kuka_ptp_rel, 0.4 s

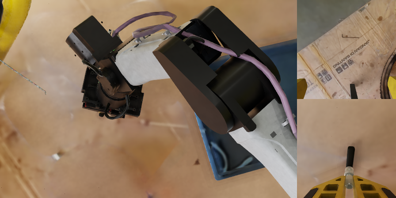R joints 41 175 102 -17 0 53, 305 -194 35, -1 -1 -100, -21 -98 1, 8. L joints 13 78 99 -84 6 10, 275 503 658, 45 -1 -89, 1 -100 2, 94. Camera -9 2 1289, 25 -21 -95, -2 -98 21

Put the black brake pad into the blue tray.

R: PTP_REL {A1 -0.07, A2 -0.09, A3 -0.29, A4 0.40, A5 -0.12, A6 7.68}
R: GRIP(0.0)
L: GRIP(94.4)
